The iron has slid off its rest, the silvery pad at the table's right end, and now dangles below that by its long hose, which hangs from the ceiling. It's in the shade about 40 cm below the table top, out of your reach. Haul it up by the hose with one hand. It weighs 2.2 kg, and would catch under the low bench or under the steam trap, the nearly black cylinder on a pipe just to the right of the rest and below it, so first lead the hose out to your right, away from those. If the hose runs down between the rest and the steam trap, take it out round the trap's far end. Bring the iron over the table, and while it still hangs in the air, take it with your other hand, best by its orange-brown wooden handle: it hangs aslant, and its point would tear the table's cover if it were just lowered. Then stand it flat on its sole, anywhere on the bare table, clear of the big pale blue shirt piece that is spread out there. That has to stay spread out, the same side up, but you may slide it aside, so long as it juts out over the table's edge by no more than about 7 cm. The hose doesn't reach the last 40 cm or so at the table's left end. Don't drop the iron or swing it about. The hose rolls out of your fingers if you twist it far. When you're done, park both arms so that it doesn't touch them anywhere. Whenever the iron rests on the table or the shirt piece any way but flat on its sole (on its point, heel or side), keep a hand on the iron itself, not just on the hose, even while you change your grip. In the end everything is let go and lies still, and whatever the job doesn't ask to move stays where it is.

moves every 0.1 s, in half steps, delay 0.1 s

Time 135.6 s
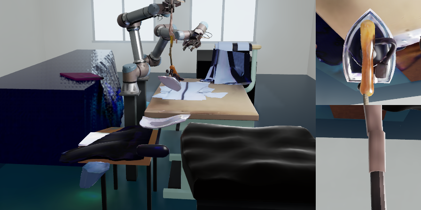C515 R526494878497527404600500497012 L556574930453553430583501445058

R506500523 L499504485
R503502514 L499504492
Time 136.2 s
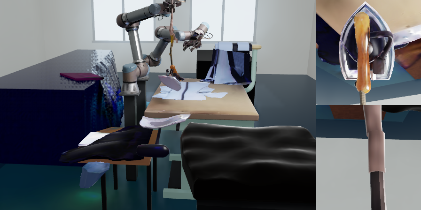C515 R527494881497527404600500497012 L556575927451553431582500442058

hold
hold
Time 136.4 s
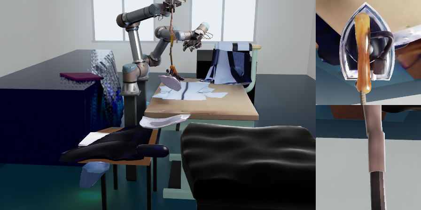C515 R527494881497527404600500497012 L556575927451553431582500442058

hold
hold
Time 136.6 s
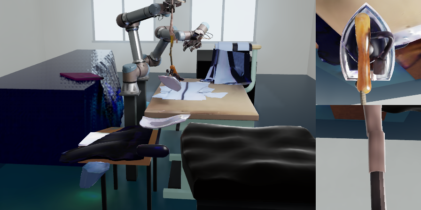C515 R526494881497527404600500497012 L556575927451553431582500442058

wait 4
L497506497
L492512494496500501500
L483534487493500504500
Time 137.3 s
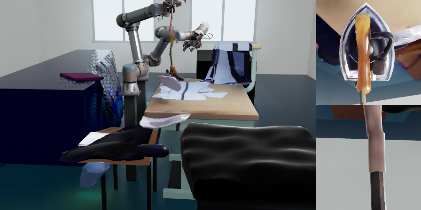C515 R526494881497527404600500497012 L556575927451553431582500442058

L476554479489498506500
L466578469486498509500
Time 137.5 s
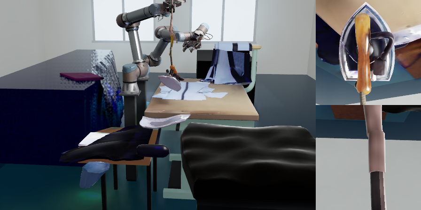C515 R526494881497527404600500497012 L555576926451552430582499442058

L460598463482498510500
L454612458481498513500
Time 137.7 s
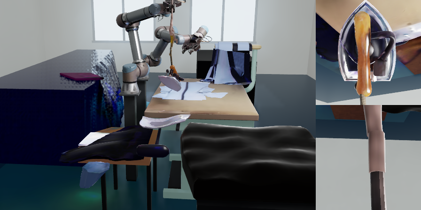C515 R526494881497527404600500497012 L554580925451549428582499443058

L449618456479498513500
L447620454479496513500
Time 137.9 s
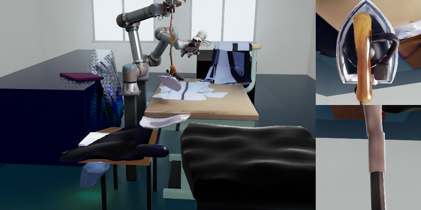C515 R526494881497527404600500497012 L551587922450545426582499443058

L446622453479496513500
L444614447481498513500
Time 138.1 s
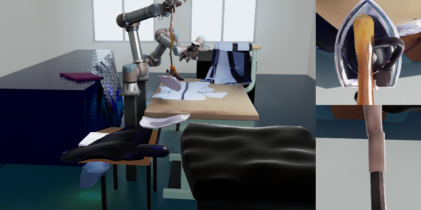C515 R526494881497527404600500497012 L548594919449540424583498444058

L442606439483498512500
L439590432488498508500
